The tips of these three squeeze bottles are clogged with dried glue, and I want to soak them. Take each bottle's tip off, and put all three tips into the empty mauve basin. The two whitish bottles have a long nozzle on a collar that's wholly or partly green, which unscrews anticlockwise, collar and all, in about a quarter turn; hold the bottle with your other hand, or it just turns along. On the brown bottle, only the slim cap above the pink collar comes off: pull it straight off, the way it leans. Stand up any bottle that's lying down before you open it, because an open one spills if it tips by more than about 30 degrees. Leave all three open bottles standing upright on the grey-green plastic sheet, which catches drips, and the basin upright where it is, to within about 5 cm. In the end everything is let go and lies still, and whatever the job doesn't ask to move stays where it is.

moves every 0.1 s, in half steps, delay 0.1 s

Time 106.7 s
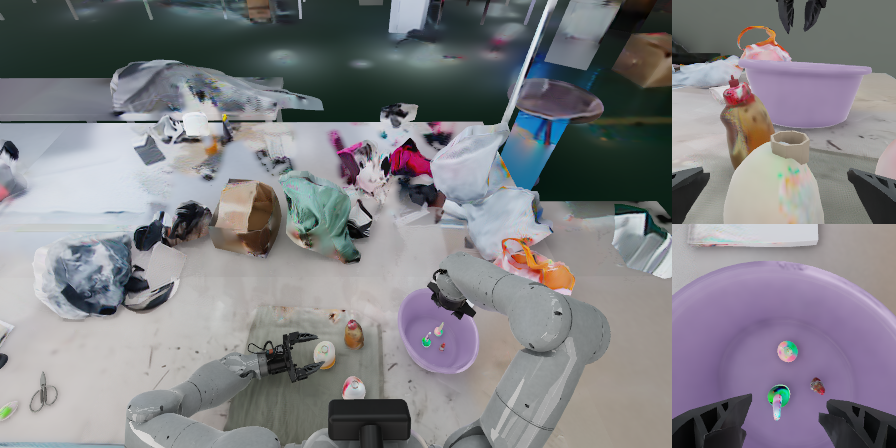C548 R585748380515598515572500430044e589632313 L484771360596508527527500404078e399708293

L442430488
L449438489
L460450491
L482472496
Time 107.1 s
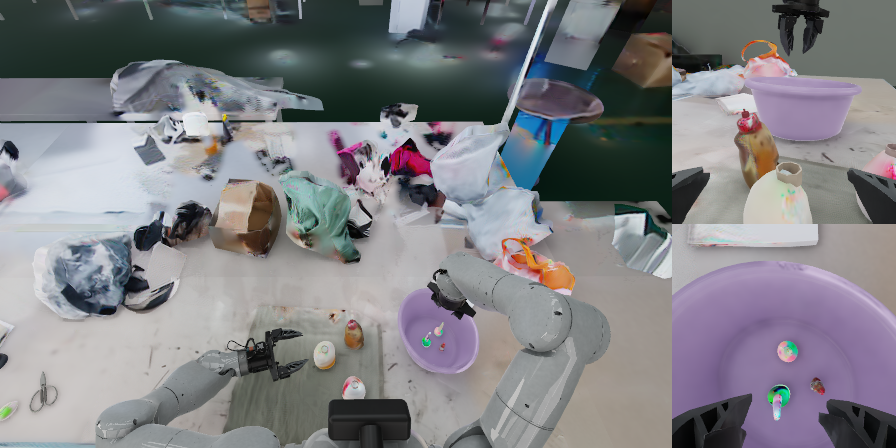C548 R585748380515598515572500430044e589632313 L473760357596508527527500404078e394700286

L494490502
L503496501
hold
hold
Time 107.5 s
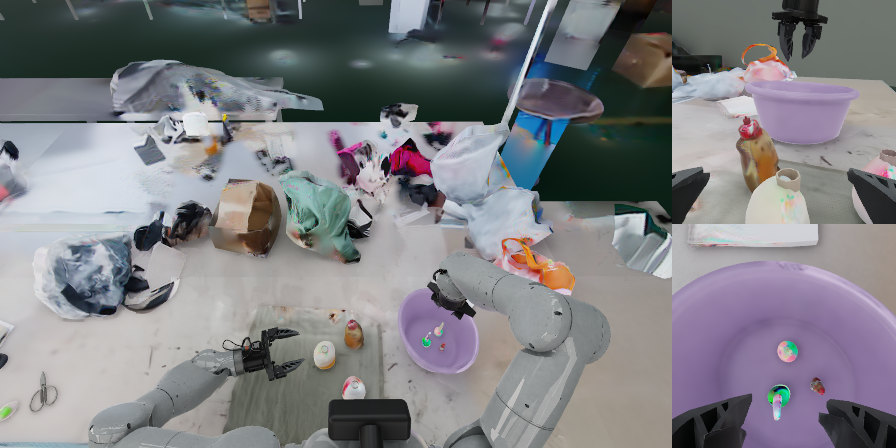C548 R585748380515598515572500430044e589632313 L473759357596508527527500404078e393698285

hold
hold
hold
hold
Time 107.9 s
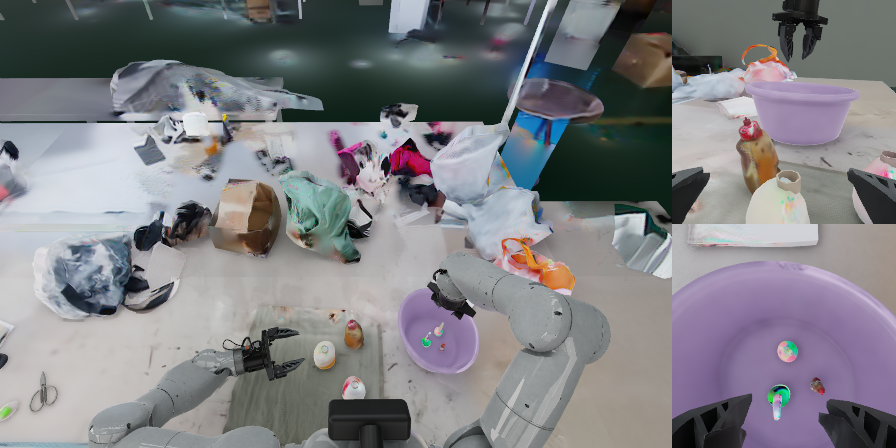C548 R585748380515598515572500430044e589632313 L473758357596507527528500404078e393698285

hold
hold
hold
hold
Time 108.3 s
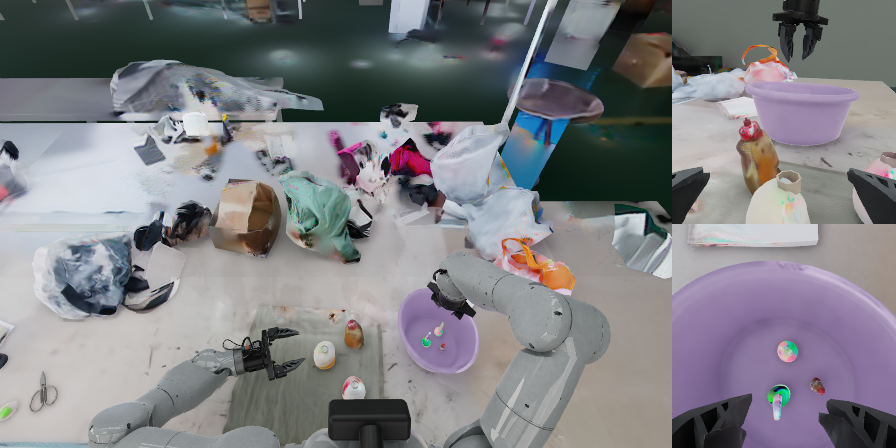C548 R585748380515598515572500430044e589632313 L473758357596507528528500404078e393698285

hold
hold
hold
hold
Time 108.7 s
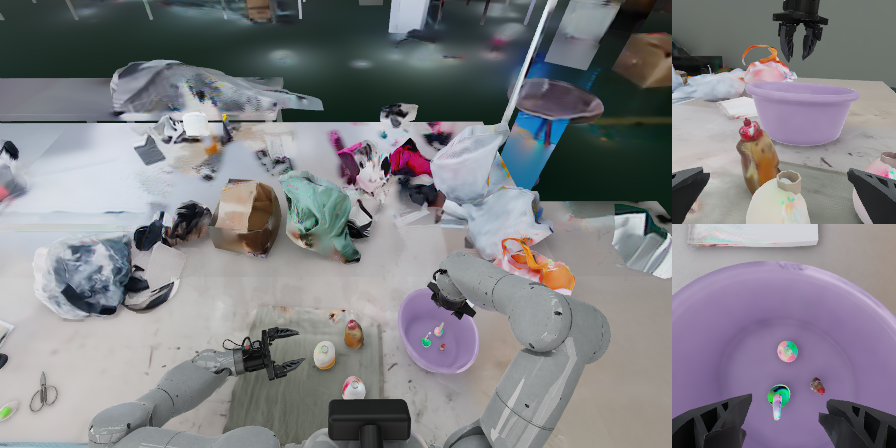C548 R585748380515598515572500430044e589632313 L473758357596507528528500404078e393698285

done
